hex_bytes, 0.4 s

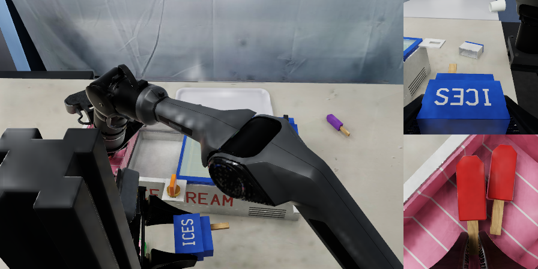R -195 520 529, -26 91 32, 77 0 63, 8. L -24 464 293, 96 27 11, 10 4 -99, 63. Camera 592, 0 66 75, 100 0 0

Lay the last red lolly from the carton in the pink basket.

8018018077FB7F7800C4D800800800800800800C58
